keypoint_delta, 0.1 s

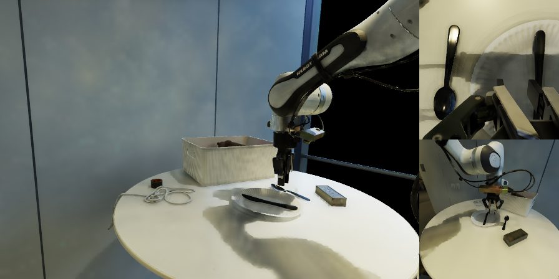R 251 243 741, 2 100 0, -61 1 -79, 32. Camera 322, 0 15 99, 100 -2 0

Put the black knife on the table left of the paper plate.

R488502477493500502496499500
